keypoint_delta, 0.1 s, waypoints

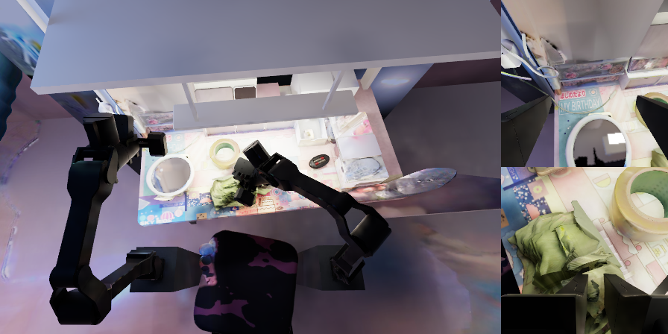R -21 833 297, -50 85 18, 36 2 93, 7. L -308 632 362, 2 65 76, 100 1 -3, 86. Camera 902, 1 92 38, 100 -1 0

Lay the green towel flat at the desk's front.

R500507500504501507498500493 L500500500499499500499499500
